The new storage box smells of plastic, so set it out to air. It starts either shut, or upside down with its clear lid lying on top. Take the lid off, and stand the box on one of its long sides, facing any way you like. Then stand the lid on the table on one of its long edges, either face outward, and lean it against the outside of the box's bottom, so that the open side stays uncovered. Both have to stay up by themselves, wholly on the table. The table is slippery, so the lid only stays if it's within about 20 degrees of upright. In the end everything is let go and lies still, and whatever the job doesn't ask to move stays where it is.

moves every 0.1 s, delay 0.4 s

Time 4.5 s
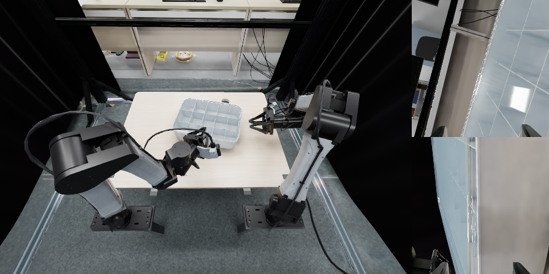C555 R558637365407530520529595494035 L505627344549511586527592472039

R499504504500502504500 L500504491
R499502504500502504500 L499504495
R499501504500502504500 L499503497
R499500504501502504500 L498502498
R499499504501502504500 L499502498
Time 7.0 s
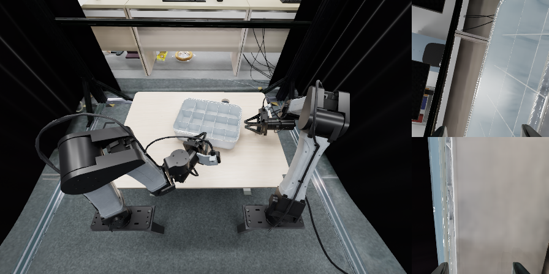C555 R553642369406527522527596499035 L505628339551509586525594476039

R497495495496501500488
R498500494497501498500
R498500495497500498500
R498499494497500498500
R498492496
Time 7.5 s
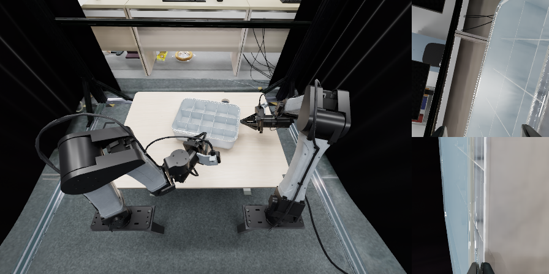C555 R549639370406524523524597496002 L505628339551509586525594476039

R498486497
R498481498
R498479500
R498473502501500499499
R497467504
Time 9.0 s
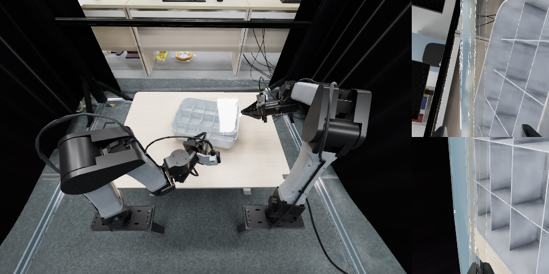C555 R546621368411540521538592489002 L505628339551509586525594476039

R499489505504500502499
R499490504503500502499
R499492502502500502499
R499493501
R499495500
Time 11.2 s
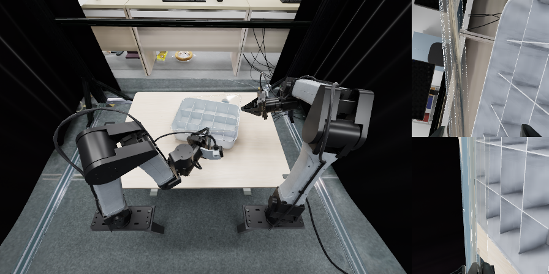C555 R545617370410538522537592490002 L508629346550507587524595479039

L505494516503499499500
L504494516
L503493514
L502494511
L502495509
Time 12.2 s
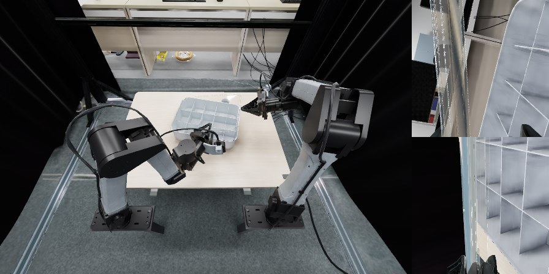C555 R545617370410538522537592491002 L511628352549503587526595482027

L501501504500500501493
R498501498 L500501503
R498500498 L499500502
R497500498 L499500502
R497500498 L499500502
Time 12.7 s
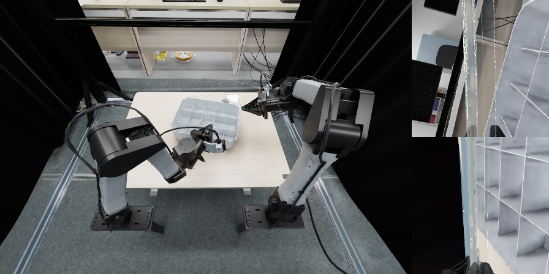C555 R546617371411539523538592492002 L511627353550502587527595482008

R498500498 L499500502
R498500498 L499500502
R498500498 L499500502
R498500498 L499500502
R498500498 L499500502
R498500498 L499500502
R498500498 L499500502
R498500499 L499500502
R498500498 L499500502
R498500498499499501521 L499500502
R498500498499499501521 L499500502
R498500500501499500514
R503501503 L499496498
R503501502 L499496498
R503501502 L499497498
R514500498502499498500 L499497498
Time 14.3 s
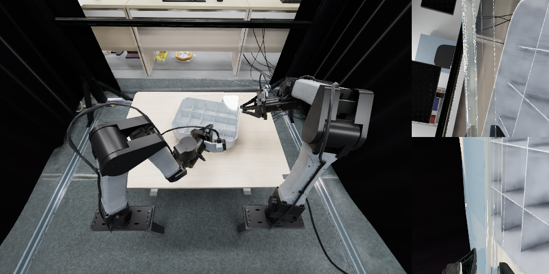C555 R545617369410538521537592490021 L512629354550503587525595482008

R525499494502497496500 L499497498
R517502497508493492500 L499483495501499499493
R506512502514489488500 L498469492
R498518500510490487500 L498463492502499497493
R490522497507488485500 L494456504501497495494
R486522496507486483500 L492463515497496498494
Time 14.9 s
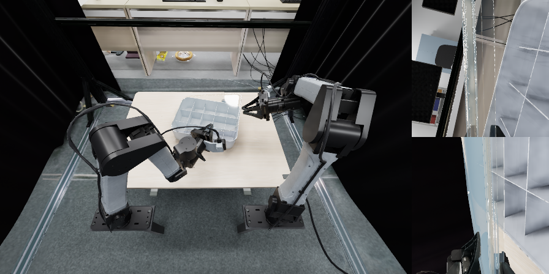C555 R547615366409538518536592488021 L512628354550504587525595482008

R490519497505489486500 L495468515498497497493
R493517498506490486500 L492461526499496492494
R494516499507491486500 L490469532496495493494
R492515498507490486500 L487474536493495494494
R491513498508489486505 L484470536493495492493
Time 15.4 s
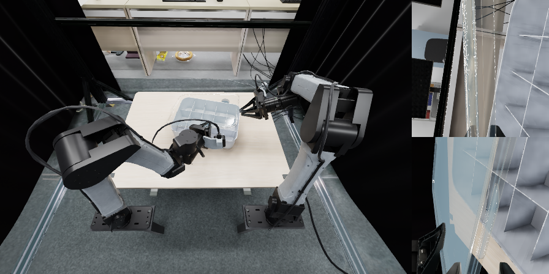C555 R542617364412547510547588506021 L509623355546512588518596477008

R492512498509489486505 L482466534493495491494
R493511499510489485500 L481464534494495490494
R493509499511489485500 L478463531494494490494
R493508500511489486500 L475463528494494490494
R494506500512489486500 L473462526493494490494
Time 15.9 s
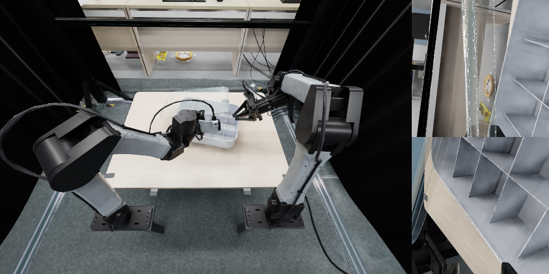C555 R535621361417556501555581518024 L501621369536525590518593467008

R498504502510493489500 L484463518498496490493
R499503503510493489500 L482461515498495489494
R498504502511492488500 L477463512496495490494
R495506500511490487500 L467461515494492489494
R493505500512489487500 L464456514495491488494
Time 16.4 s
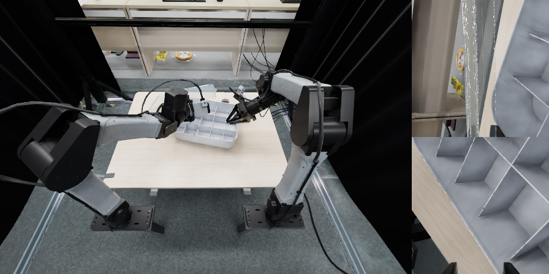C555 R529624357425566494560573533025 L488618381526540588524585454008

R494505500513489487500 L465455511495491488494
R496505501513489487500 L468457508496492488494
R496505500513489486505 L468458504495490487494
R495506500513488486505 L467460500494489487494
R497505502512490487500 L473461499497491487494
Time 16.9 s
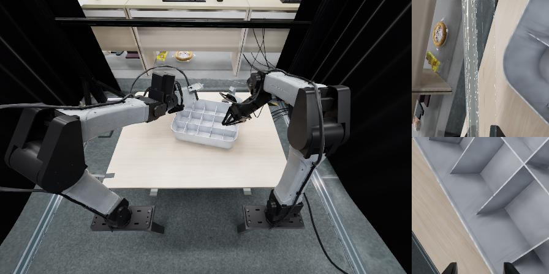C555 R524626355432573491562563548025 L474614385518553583533576444008

R497504502513489487500 L473460497497490487494
R496503502515488486500 L470462493494488487494
R497501504513490489500 L478465494497490488494
R496501503514490488500 L477464494498488487494
R496502504516488487500 L476467488494487487494
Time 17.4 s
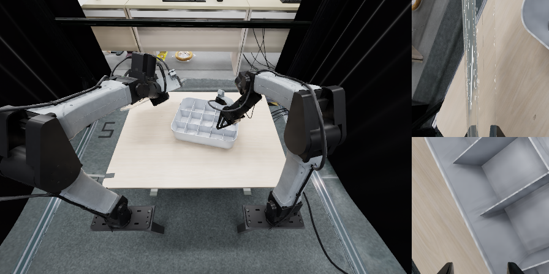C555 R518627352442580489559551563030 L460610386512565575546564438008

R492501501518486486500 L472468485492484486494
R492500500518485485500 L473468487494483485494
R494500500518485485505 L479476487493482485494
R495502501518486485505 L483482487491482485494
R494502503519486485500 L489488490490481486494
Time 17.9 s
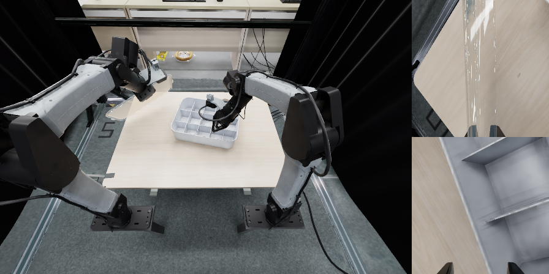C555 R512628348453588492550534580030 L446604380507577563563546437008

R494503502519486485500 L492495494489480487494
R495510503516489487500 L495500497490481489494
R499516505513492488500 L497501499492483491494
R502519506510496490500 L498499500494485492494
R504519507508498491500 L498498500496488494494
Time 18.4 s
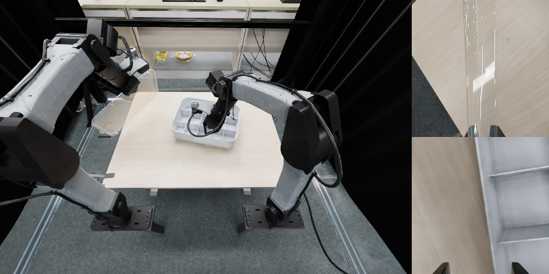C555 R504627344465594501532511594034 L436599372505586551582526448008

R506515506505499492500 L497499500495486494494
R508511506504501493500 L497501498493485494494
R508510506503502494500 L497502498492485494494
R507510505502502494500 L497503498492484495493
R507509505502502495500 L497502498492483495494
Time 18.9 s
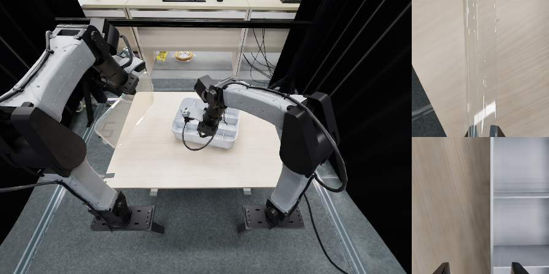C555 R499631343471595509521497598034 L435601370504592540591513461008

R507509505502502495500 L497502498493483496494
R506509504501502495500 L497500500496487497494
R504507503500501496500 L498498501499491498494
R502506502 L498497501500494499494
R501505501 L498497501500496499494
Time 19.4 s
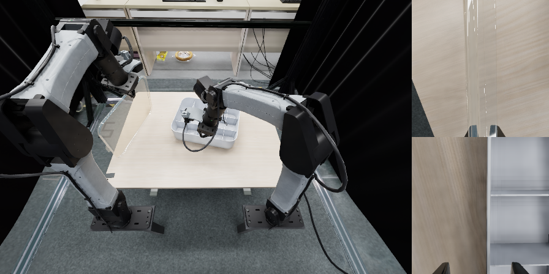C555 R500632344473596511521495598034 L434603367503596527597504475008

R500502500 L498497501500497499494
L499498501
hold
hold
hold
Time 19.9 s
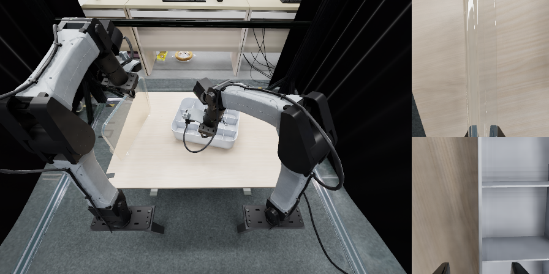C555 R501634345477597512521493597034 L434603367503597525598502483008

hold
hold
R495508502
R491517504500501501500
R492516504
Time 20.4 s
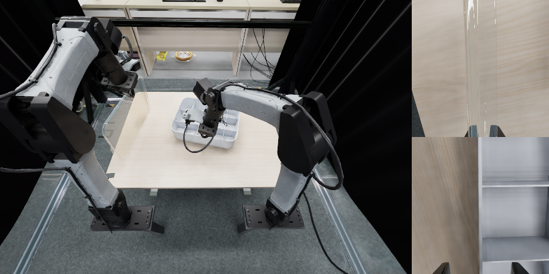C555 R501634345477597512521493597034 L433603367503597525599501485008

R495518500
R497518500
R497520499
R499516498
R500513497
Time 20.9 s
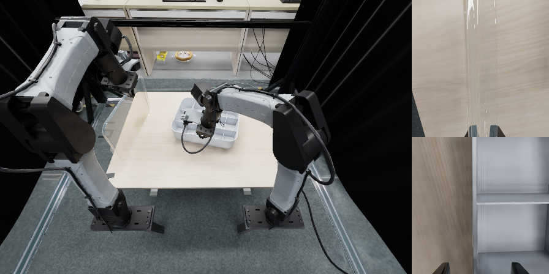C555 R499637346476596513521492598034 L433603367503597525599501485008

R499511499
R499512499
R499514498
R500514498
R500513498
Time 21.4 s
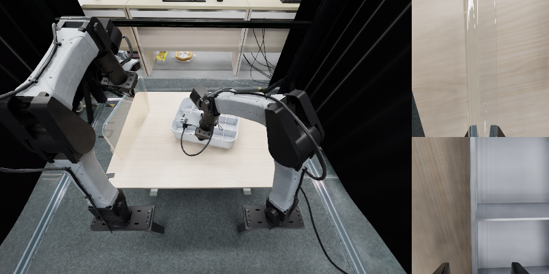C555 R498642347476596513521492598034 L433603367503597525599501485008

R500510498
R501507497
R501505497
R501505498500502500466
R501504498500502500466
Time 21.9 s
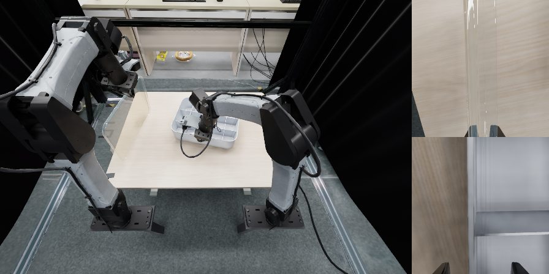C555 R497646347476596512521492598034 L433603367503597525599501485008

R502504498499501499488
R502503498
R502503498
R502503498
R502503498
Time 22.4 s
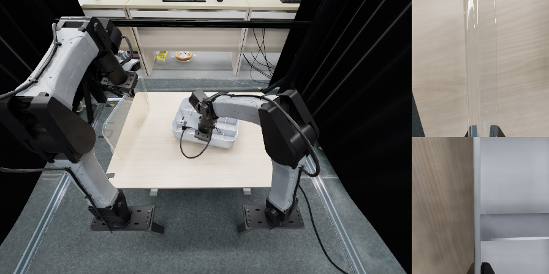C555 R496647347476596513521492597002 L433603367503597525599501485008

R502503498
R501503498
R501503498
R501503498
R501503498
R501503498
R501503498
R501503498
R501503498
R501503498
R501503498
R501503498
R491489499494507502499
R481474499489512503499
R471460503485517506499
R467455504484520508499
R465455507484521511499
R465454509485522512499
R465454511486522514499
R466453511486521515499
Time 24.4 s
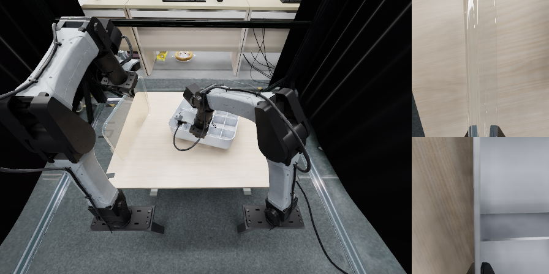C555 R492640347478597505531503595002 L433603367503597525599501485008

R468453511487521516499
R469453512487521517499
R471453512488520519499
R473452513488520520499
R476452513488520521499
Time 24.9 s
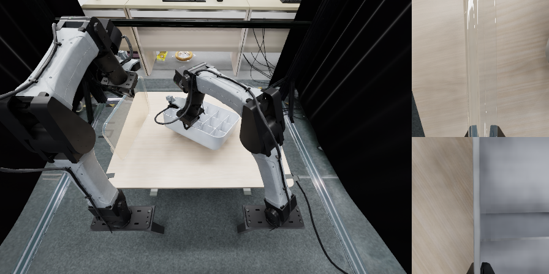C555 R481628351470595491553525581002 L433603367503597525599501485008

R478452512489519522499
R481453511489519522499
R482453510489519523499
R485452507488519524499
R488450502488518524499
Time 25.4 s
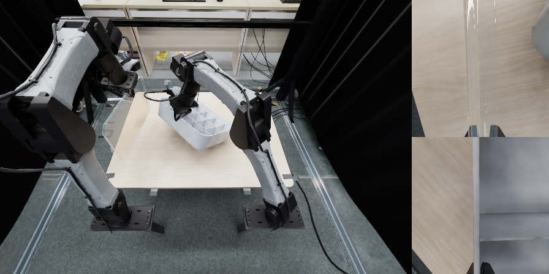C555 R472619356454588487567544559002 L433603367503597525599501485008

R491451498488517525499
R492450495488516526498
R493450492487515527498
R493451491487515526498
R494456488489514526498
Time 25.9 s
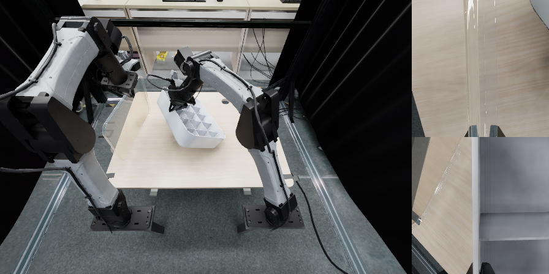C555 R468614363438578496571559539003 L433603367503597525599501485008

R497461486490513525498
R499465485491513524498
R500469487492513523498
R500473486493513521498
R500476485495514520498
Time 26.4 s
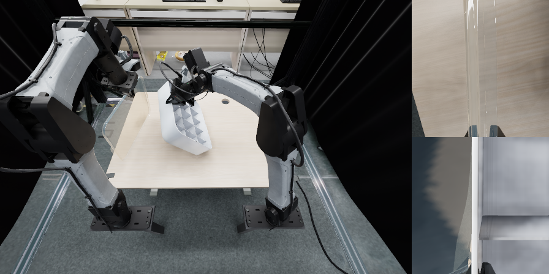C555 R467605367418556514557581514003 L433603367503597525599501485008

R500479484496515520498
R500482485497515519498
R502487490498513515499
R503489494498509511499
R503492496498506508499
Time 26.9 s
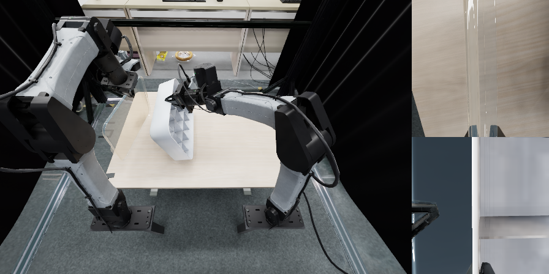C555 R469601365410531531533594502002 L433603367503597525599501485008

R502492497499504506499
R501494497499502504499
R500497497499501503499
R500499497
R499499497
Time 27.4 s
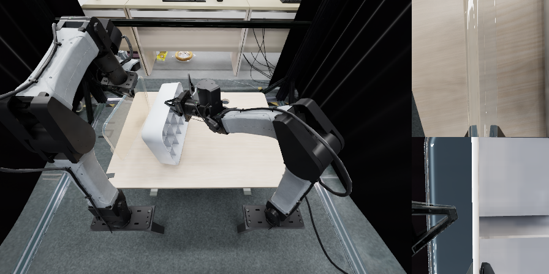C555 R470602362411517543518598499002 L433603367503597525599501485008

R498498497
R498498497
R498498497
R498498497
R498498497
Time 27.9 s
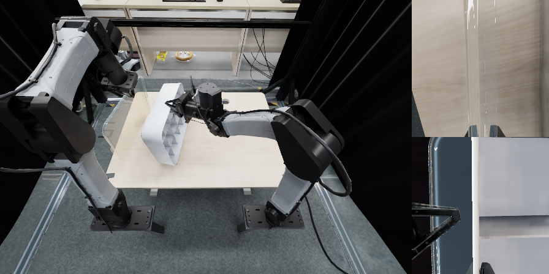C555 R470602362412514545515599499002 L433603367503597525599501485008

R498498498
R499498498
R499498498
R499498498
R499498498
R499498498
R499498498
R499498498
R499498499
R499498499
R499497499499499501540
R499497499499499501540
R500494501503499501528
R503492506507501500506
R504493507508502499500
R504493507507502499500
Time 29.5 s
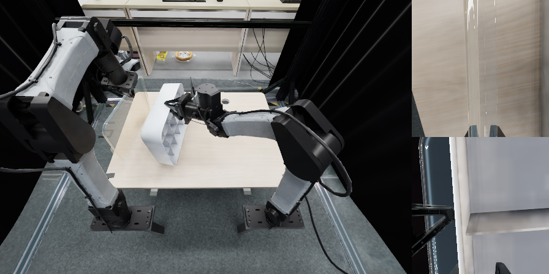C555 R470604360411517543515599492029 L433603367503597525599501485008

R503494506506502499500
R502495505505502499500
R513494499503501500500
R523492494
R535491487 L512503505500499500493
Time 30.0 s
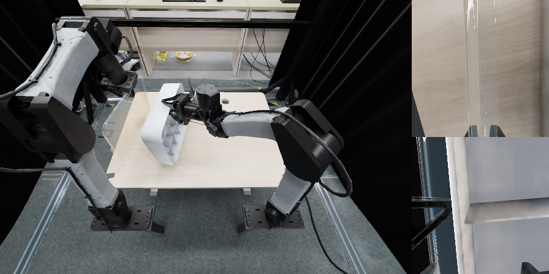C555 R469604359411516542515599493045 L433603367503597525599501485008

R538488483 L522505510500498500493
R533490482 L526506512
R527495483 L520505509
R521500485 L509501505501497501494
R518502487 L503498503502497501494
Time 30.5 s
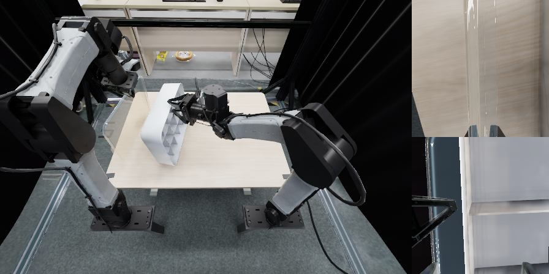C555 R476602358412515545515599497045 L434603368503597525599501485008

R515502488 L503497503
R513502489 L504498503
R511502490 L504497503
R511503491 L503498502
R511503492 L501498501
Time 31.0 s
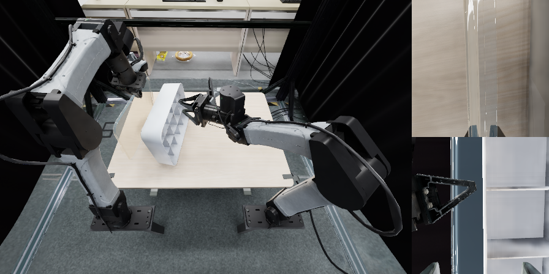C555 R486599354412513545514599498045 L439605369502597523599501487008

R510503492
R508503492
R506503493
R504504494
R503505495
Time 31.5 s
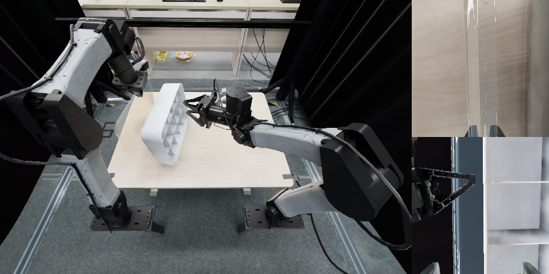C555 R490598352412513545514599499045 L440605370502597525599501488008

R503505495
R503505496
R503505496
R502503497
R501502498
hold
